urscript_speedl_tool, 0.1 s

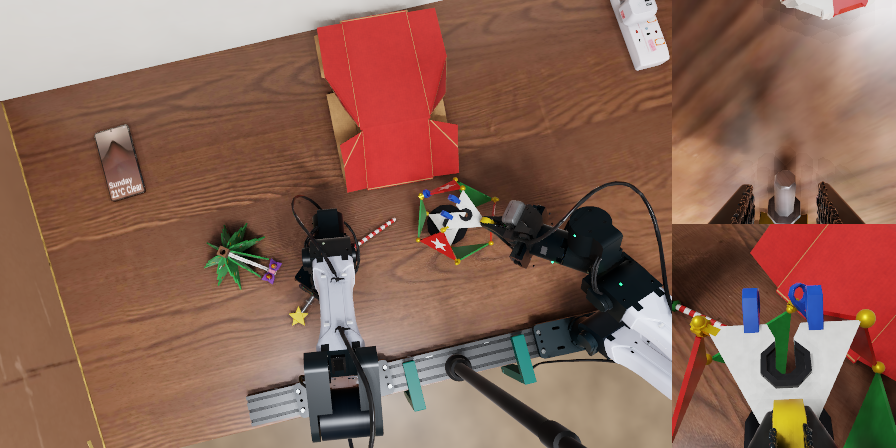R 280 873 114, -78 50 38, 44 0 90, 10. L -39 1012 -11, -19 95 -25, 83 2 -56, 26. Camera 1043, 0 99 13, 100 0 0

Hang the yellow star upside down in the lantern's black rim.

speedl(in_tool([0.000, 0.000, 0.000, 0.00, 0.00, 0.00]), a=5) # right
rq_move(255) # right
speedl(in_tool([0.004, -0.004, 0.002, 0.00, 0.00, 0.00]), a=5) # left
rq_move(185) # left
